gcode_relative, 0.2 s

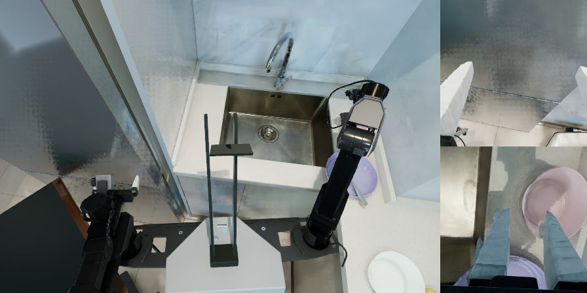R 361 -538 111, 41 -28 -87, -9 -96 27, 31. L 145 335 140, 93 3 -36, 1 -100 -5, 101. Camera -176 23 904, 49 -3 -87, -5 -100 1

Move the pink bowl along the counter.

T1 G91 G1 X0.7 Y-7.6 Z-4.1 A0.2 B0.7 C0.0 S30.2
